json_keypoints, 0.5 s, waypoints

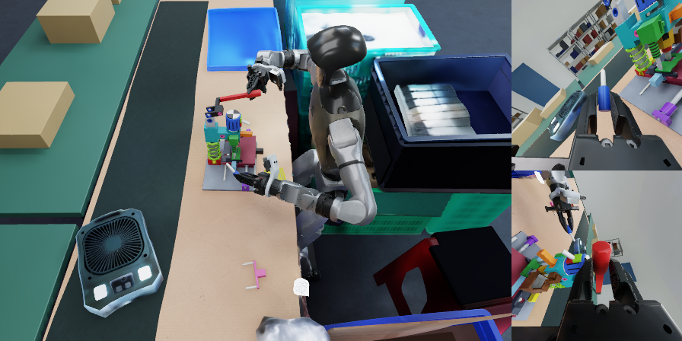R 235 -84 271, 33 94 -6, 24 -2 97, 20. L 277 127 148, 88 -46 -8, -40 -65 -65, 15. Camera 260 737 948, -3 -61 -79, -100 5 0
{"right": {"points": [195.1, -196.5, 278.7, 230.2, -83.1, 252.0, 239.8, -84.0, 290.6]}, "left": {"points": [171.4, 182.3, 158.1, 270.3, 115.3, 137.0, 284.5, 138.4, 159.9]}}

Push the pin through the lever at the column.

{"right": {"points": [195.5, -196.9, 278.7, 233.4, -83.8, 261.9, 238.2, -84.3, 281.3]}, "left": {"points": [255.2, 163.9, 198.6, 328.6, 69.7, 182.7, 335.8, 74.4, 200.8]}}
